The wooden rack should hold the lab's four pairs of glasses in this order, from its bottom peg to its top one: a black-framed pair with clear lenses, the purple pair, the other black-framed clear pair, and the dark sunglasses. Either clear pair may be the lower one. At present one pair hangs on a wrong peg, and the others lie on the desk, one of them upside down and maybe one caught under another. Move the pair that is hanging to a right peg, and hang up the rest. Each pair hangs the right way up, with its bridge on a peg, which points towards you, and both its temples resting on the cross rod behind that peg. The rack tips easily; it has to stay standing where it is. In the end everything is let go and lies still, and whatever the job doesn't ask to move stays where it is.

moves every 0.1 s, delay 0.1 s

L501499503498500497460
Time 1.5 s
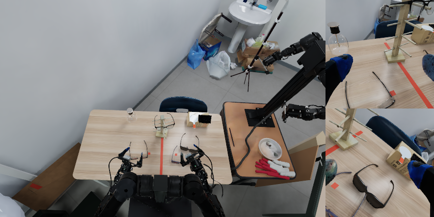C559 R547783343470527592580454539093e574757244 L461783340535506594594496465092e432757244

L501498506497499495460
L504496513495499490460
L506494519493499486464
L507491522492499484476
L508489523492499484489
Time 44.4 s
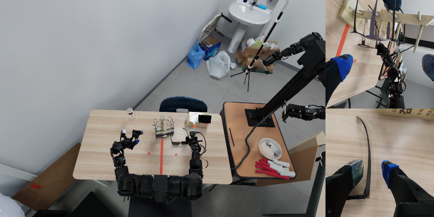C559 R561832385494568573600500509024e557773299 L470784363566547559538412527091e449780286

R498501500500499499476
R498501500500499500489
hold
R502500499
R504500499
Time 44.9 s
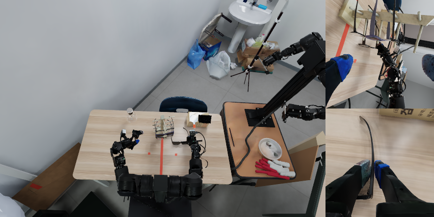C559 R560832385493568573600499510004e557773299 L470784363566547559538412527091e449780286

R509499498
R514499497
R518497495
R519496493
R518492491
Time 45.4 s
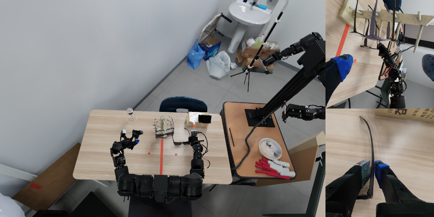C559 R565830385493567574599499511004e559773297 L470784363566547559538412527091e449780286

R517492487
R513489485
R511486483
R508483480501500500497
R506480478502499500497
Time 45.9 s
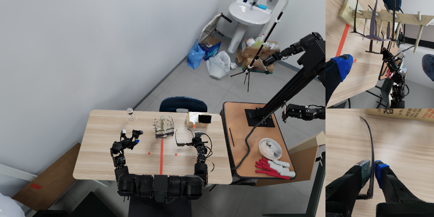C559 R569824378492567574599500511004e564774288 L470784363566547559538412527091e449780286

R503472473505495500497
R500465468507492501497
R497462464509489502497
R495461462510487502497
R490461464511487501497
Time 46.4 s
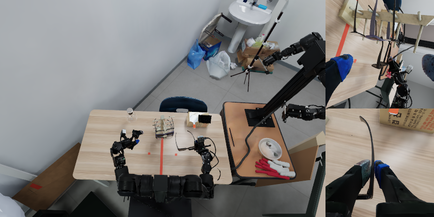C559 R567806364478556580596501526004e569772271 L470784363566547559538412527091e449780286

R486460467510488501497
R476462476508491502497
R470462484507493501497e510485480
R463464497504497501497e507492495
R461467505500500499497
